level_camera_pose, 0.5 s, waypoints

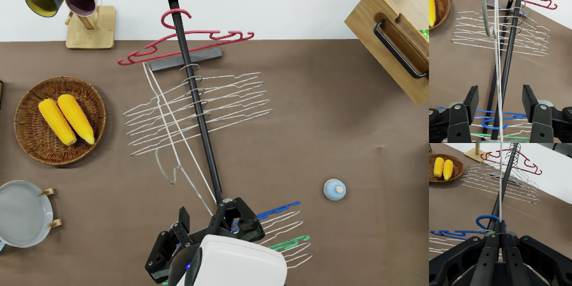R 49 515 -131, -26 57 78, 88 -19 43, 3. L -19 403 -28, -7 87 48, 90 -15 40, 54. Camera 874, 0 99 16, 100 0 0
R512629217474557578588481543003 L495601243493587548590485540054

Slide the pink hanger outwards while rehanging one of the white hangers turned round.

R512626217475556579589482541000 L495606246494586550589482541054
